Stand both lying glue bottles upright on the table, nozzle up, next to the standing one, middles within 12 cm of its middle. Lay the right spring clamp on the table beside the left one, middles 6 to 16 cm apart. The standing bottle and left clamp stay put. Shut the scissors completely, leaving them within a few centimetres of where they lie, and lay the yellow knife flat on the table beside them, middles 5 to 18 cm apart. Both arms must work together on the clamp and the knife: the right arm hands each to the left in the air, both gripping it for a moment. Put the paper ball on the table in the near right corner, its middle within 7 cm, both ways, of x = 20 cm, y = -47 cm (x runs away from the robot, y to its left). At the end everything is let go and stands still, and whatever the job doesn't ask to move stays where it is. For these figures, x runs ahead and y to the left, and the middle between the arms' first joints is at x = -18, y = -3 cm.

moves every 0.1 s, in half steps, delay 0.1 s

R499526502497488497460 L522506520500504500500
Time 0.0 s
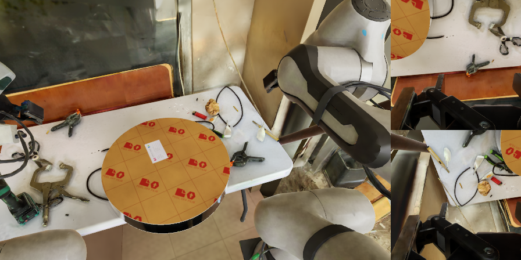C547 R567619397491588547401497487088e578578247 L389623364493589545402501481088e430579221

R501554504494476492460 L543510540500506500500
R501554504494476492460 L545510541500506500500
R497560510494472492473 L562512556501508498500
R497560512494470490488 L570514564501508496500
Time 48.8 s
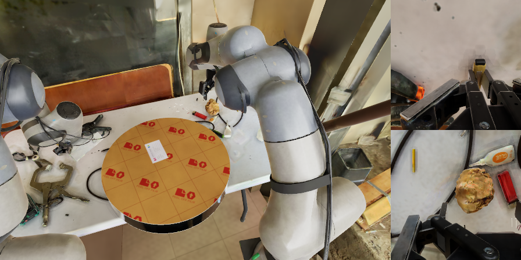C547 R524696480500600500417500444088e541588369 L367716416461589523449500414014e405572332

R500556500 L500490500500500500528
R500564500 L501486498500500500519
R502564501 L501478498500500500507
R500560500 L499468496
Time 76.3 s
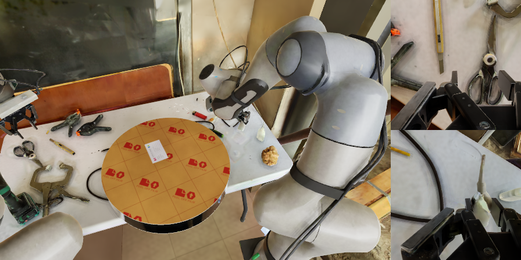C547 R559702447554583514563472428031e570571359 L336691417512599491445499416057e381577326

R530474549528540466490
R528478549526540465490
R528480549526540465490
R528478549526540465490
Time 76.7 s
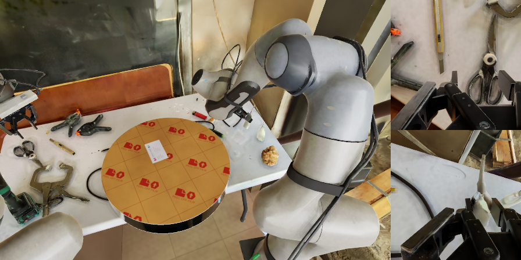C547 R565701448569572511542473414031e565575363 L336691417512599491445499416057e381577326

R528478549526540465490
R527478546526540463490
R528476545526540463490
R524478543526540463490
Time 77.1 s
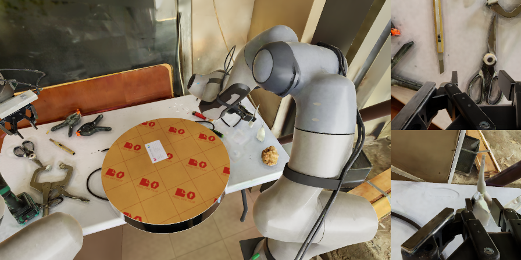C547 R570700450581559504520478404031e561583369 L336691417512599491445499416057e381577326

R524478542526540463490
R522484541526540463490
R521488539526540463490
R512500534520532472490
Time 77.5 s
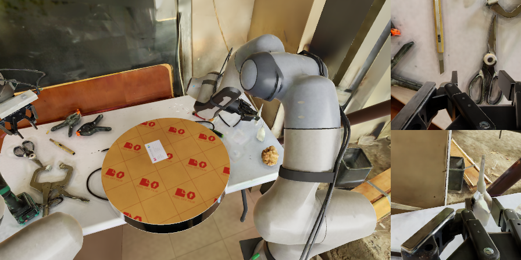C547 R576700452589544494499489401031e556592375 L336691417512599491445499417057e381577326

R503506530513524481490
R494508523510518486490
R491500518507514489490
R490492516506512491490
